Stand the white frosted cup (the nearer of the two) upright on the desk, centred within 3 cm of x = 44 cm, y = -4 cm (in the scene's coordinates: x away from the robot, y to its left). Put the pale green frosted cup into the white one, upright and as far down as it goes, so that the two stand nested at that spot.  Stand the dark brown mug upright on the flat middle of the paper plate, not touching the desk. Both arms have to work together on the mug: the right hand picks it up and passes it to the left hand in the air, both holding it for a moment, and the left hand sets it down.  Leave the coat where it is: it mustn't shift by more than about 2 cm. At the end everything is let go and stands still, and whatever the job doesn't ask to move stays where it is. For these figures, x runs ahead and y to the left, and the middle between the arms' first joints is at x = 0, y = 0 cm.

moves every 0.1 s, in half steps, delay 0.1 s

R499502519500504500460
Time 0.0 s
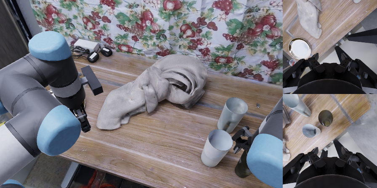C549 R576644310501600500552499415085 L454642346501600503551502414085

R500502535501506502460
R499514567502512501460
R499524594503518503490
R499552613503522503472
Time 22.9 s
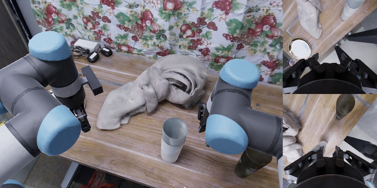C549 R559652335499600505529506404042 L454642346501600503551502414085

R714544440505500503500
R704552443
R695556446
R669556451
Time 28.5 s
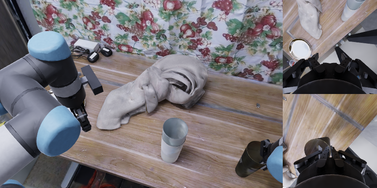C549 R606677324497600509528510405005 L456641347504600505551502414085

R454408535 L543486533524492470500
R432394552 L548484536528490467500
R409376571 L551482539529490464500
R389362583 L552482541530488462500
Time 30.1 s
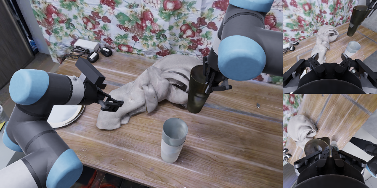C549 R546620364497600509528510405005 L481632366553566554568505427085

R291484563 L553482538530490462500
R298492559 L551482539530490462500
R321496550 L546484534527490465500
R341498542 L543486531524492468500
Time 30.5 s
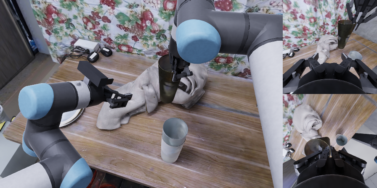C549 R522618372497600509528510405005 L487629371560549564572503431085

R374500532 L535488525520492475500
R399500526 L529492520516494478500
R432502516 L519496513512496486500
R457502511 L513498509508498491500
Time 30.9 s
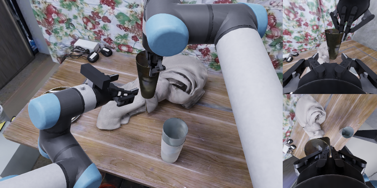C549 R508618376497600509528510405005 L491628374562537569574500433085

R476502505 L507500504503498495500
R488502502 L504502501
R494500500
R496500499
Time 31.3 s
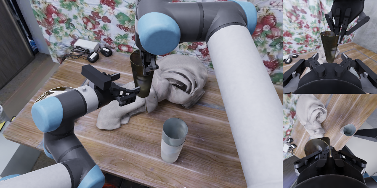C549 R505618376497600509528510405005 L492627375562534570575500434085

hold
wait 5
L510506514
L525512526
L540520542
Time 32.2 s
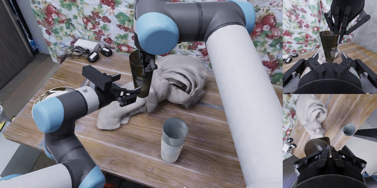C549 R504618376497600509528510405005 L493628375562535570575499434085

L550524556
L557528564
L561530569
L554526563
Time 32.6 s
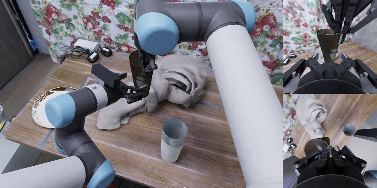C549 R504618376497600509528510405005 L499632382562535570575499434085

L548522556
L533514540
L521506527
L511502516
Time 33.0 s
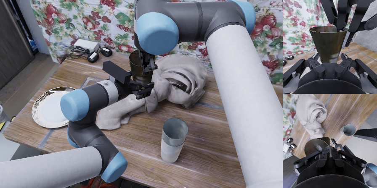C549 R504618376497600509528510405005 L504635388562535570575499434085

L505498509
L502496506
L499496504
L499496504
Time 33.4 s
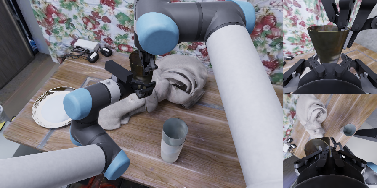C549 R505618376497600509528510405005 L505635389562535570575499434085

L499496502
hold
hold
hold
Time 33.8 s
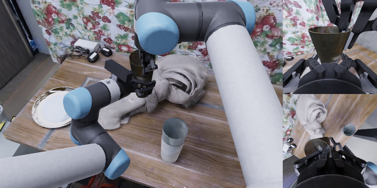C549 R505618376497600509528510405005 L505635389562534570575499434085

L499500498500500500460
L499500498500500500460
L499500498500500500460
hold
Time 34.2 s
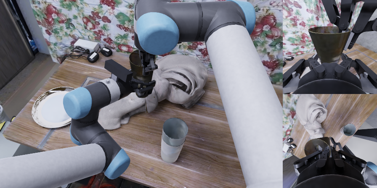C549 R505618376497600509528510405005 L505635389562534570575499434074

L500500500500500500460
L501500498500500500460
L501500498500500500460
L501500498500500500460
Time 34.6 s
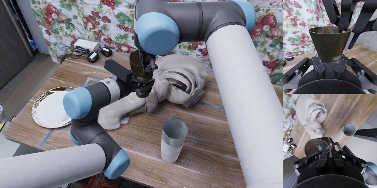C549 R505618376497600509528510405005 L505635389562534570575500434067

hold
hold
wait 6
R500500500499500498531
R500500500499500498531
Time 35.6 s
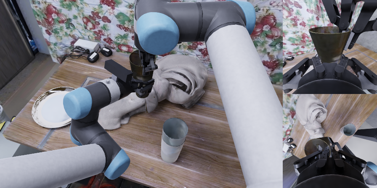C549 R505618376497600509528510405005 L505635389562534571575500434067

R500498500499500498531
R500498500502500499531
R499474498500500500518
R499450496
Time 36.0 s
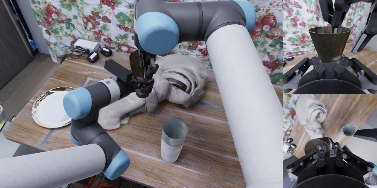C549 R505617376497600509528510405036 L505635389562534570575500434067

R500420494
R502400491
R502404491 L481502506
R502414491 L462504512
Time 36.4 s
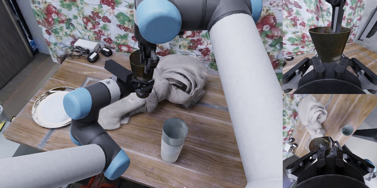C549 R505608375497600509528510405036 L505635389562534570575499434067

R500440494 L425508521
R501462496 L395510527
R499480498 L357512537502496499490
R500490500 L327514544
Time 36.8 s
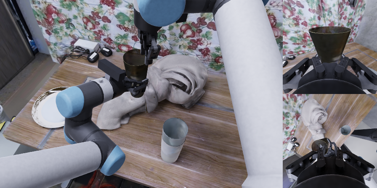C549 R505600375497600509528510405036 L496636391562535570575499434067

L304514549502494501490
L290518551
R501504502 L282518553501494502490
R501504502 L280518554
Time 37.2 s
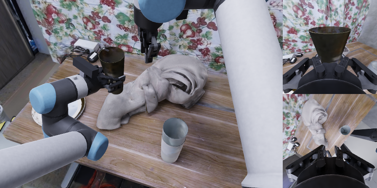C549 R505599375497600509528509405036 L473638397561534572576500435067

R501504502 L278520554500494500490
R501504502 L278524554500494500490
R500504500 L280538554500494500490
L282550553500494500490
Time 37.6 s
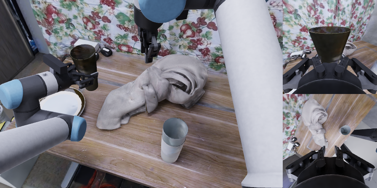C549 R505600375497600509528510405036 L447640403559534573577500437067

L290576551500494500490
L299596548500494500490
L323628543500494500490
L344654537500494500490
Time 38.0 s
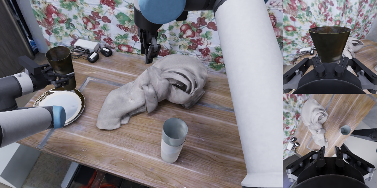C549 R505600375497600509528509405036 L422649409558535574579500438067

L371670530
L392680524
L414670520
L429660515
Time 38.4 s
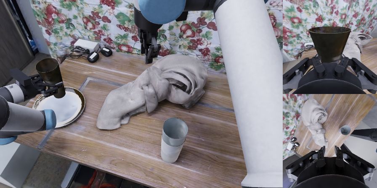C549 R505600375497600509528509405036 L408670413557535575580500440067

L449634511
L461612510
L475576506
L482548503
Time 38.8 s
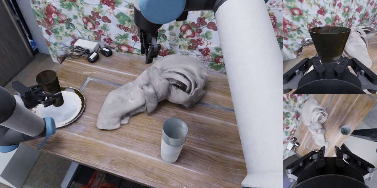C549 R505600375497600509528509405036 L402685414557535575580500440067

L488528502
L492514502
L494508502
L494504502
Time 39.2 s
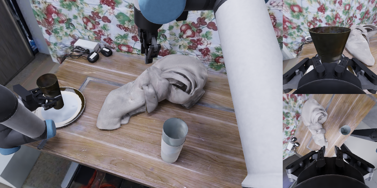C549 R505600375497600509528509405036 L401688414556535575580500440067

L496502501
hold
hold
hold
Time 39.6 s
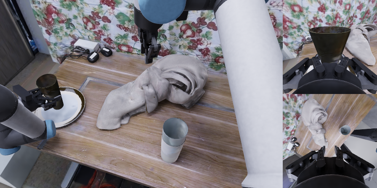C549 R505600375497600509528509405036 L401689415556535575580500440067

hold
L502512499
L502526499
L502536499
L502544499
L502540499
L502536499
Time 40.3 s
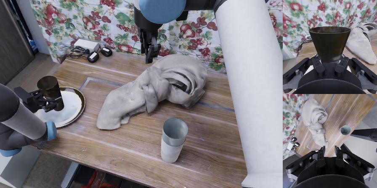C549 R505600375497600509528509405036 L401693414556535575580500440067

L502524501
L501516502
L501508502
L501504502
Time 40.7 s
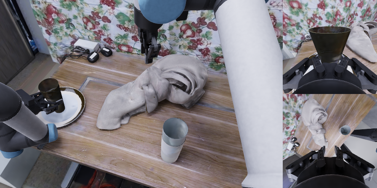C549 R505600375497600509528509405036 L401696414556535575580500440067

L502502499
L502502499
hold
L502504499
L502506499
L502508499
L500500500
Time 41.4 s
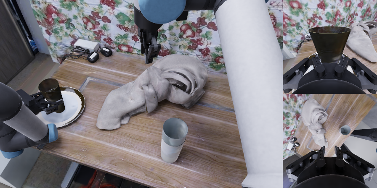C549 R505600375497600509528509405036 L401696414556534575580500440067

hold
L500498500
L500496500
L500494500
L500492500
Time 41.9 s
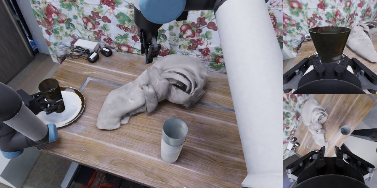C549 R505600375497600509528509405036 L401696415556534575580500440067

L500492500
L500494500
L500494500502500499519
L500494500502500499519
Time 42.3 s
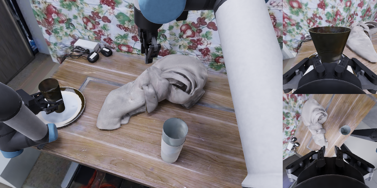C549 R505600375497600509528509405036 L401695415556535575580500440067

L498494501502500499519
L498494499501500502519
L490490486501500502518
L480486475
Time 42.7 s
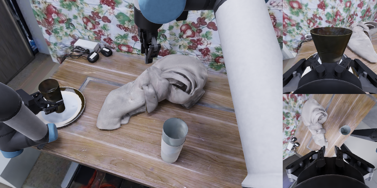C549 R505600375497600509528509405036 L401695414556534575580500440085

L460474449
L445462427
L437446417
L437432415
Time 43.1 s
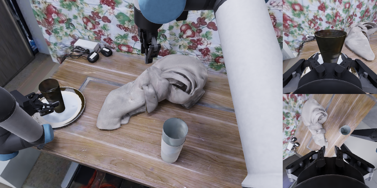C549 R505600375497600509528509405036 L396691408556534575580501440085

L447432428
L458438444
L472456462
L484472475
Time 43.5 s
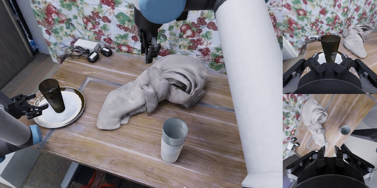C549 R505600375497600509528509405036 L390683400556534575580501440085

L492486486
L496494493
L497500497
hold
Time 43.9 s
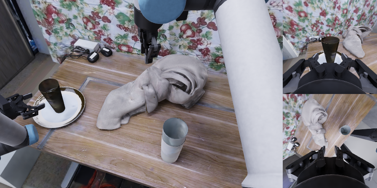C549 R505600375497600509528509405036 L389681399556534575580501440085

hold
hold
hold
hold
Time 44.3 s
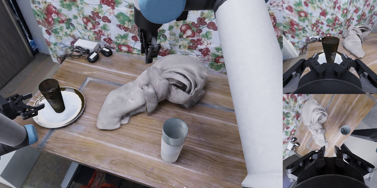C549 R505600375497600509528509405036 L388681399556535575580501440085

hold
hold
hold
hold
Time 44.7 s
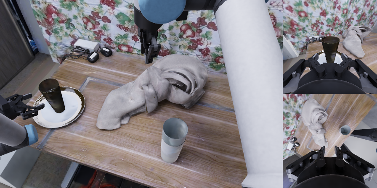C549 R505600375497600509528509405036 L388681399556535575580501440085

hold
hold
hold
hold
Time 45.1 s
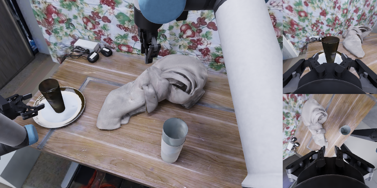C549 R505600375497600509528509405036 L388681399556535575580501440085

done
